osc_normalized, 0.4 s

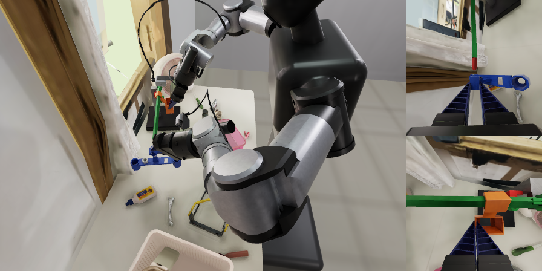R 461 -170 164, 48 10 -87, 22 -97 1, 4. L 436 135 220, 71 -36 -60, -68 -15 -71, 22. Camera 215 637 828, 8 -70 -71, -99 -12 1

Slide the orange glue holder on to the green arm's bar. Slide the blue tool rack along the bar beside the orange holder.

[-0.006, -0.002, -0.003, -0.001, 0.005, -0.003, 1.00, 0.009, -0.021, -0.003, 0.004, -0.018, 0.005, 1.00]
